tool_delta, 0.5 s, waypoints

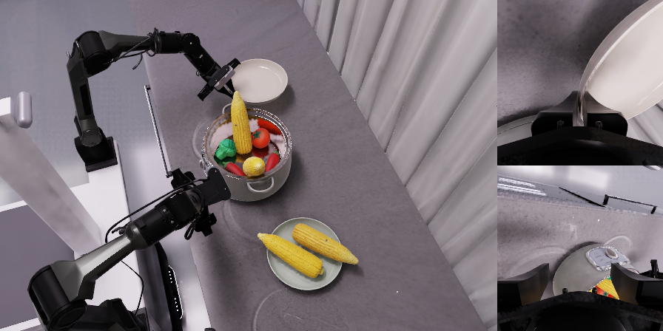R -124 902 479, 3 84 53, -46 -46 76, 82. L -50 997 902, 59 79 -16, 72 -41 56, 4. Camera 1073, 0 84 54, 100 0 0

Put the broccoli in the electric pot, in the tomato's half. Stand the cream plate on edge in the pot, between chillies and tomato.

R501498503500502501499 L390552436510463444496
